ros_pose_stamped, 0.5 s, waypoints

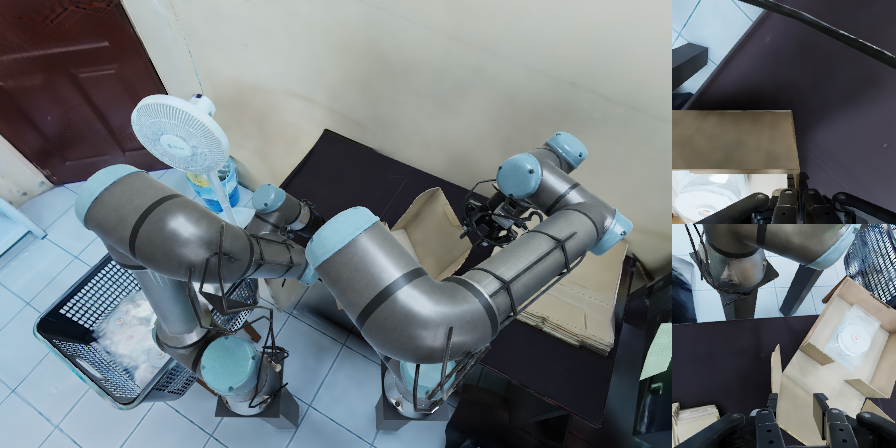R 307 -348 234, -11 36 -93, 61 76 22, 35. L 412 3 62, 15 -51 -85, 96 29 -1, 3. Camera -181 -35 1064, 54 3 -84, 2 -100 -2
right_pose: {position: {x: 0.3067, y: -0.3479, z: 0.2341}, orientation: {x: -0.309, y: -0.931, z: -0.157, w: 0.112}}
right_gripper: {position: 0.0353}
left_pose: {position: {x: 0.4115, y: 0.0028, z: 0.0619}, orientation: {x: 0.574, y: 0.771, z: -0.168, w: 0.219}}
left_gripper: {position: 0.0031}

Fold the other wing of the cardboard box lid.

right_pose: {position: {x: 0.2791, y: -0.3319, z: 0.1779}, orientation: {x: -0.294, y: -0.937, z: -0.157, w: 0.109}}
right_gripper: {position: 0.0001}
left_pose: {position: {x: 0.4120, y: 0.0026, z: 0.0619}, orientation: {x: 0.574, y: 0.770, z: -0.168, w: 0.222}}
left_gripper: {position: 0.0004}
